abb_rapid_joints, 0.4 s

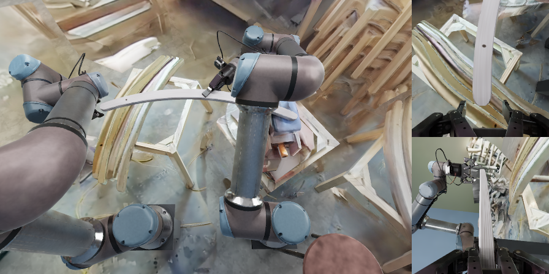R joints 83 -38 68 -36 -51 88, 511 17 223, -70 71 -7, 13 3 -99, 23. L joints 110 -82 115 -125 -106 -89, 445 453 237, 13 -23 -96, -94 -34 -5, 64. Camera -34 14 1018, 41 1 -91, -1 -100 -1
T_ROB_R: MoveAbsJ [83.3,-37.5,68.0,-35.9,-50.7,87.8], vmax, fine, tool0;
T_ROB_R: g_MoveTo 23.3;
T_ROB_L: MoveAbsJ [109.9,-82.4,115.4,-125.5,-105.6,-89.2], vmax, fine, tool0;
T_ROB_L: g_MoveTo 63.7;

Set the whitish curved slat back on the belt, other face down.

T_ROB_R: MoveAbsJ [72.7,-57.9,80.0,-48.0,-57.4,78.7], vmax, fine, tool0;
T_ROB_R: g_MoveTo 0.0;
T_ROB_L: MoveAbsJ [106.8,-84.3,113.2,-120.3,-106.4,-86.8], vmax, fine, tool0;
T_ROB_L: g_MoveTo 63.9;
